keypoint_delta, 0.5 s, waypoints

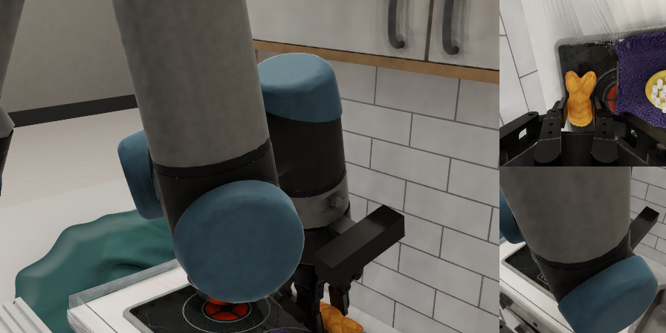R 86 360 571, 17 94 29, -79 31 -54, 29. Camera 392, 0 32 95, 100 0 0

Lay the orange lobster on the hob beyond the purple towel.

R501501500512495507491504492
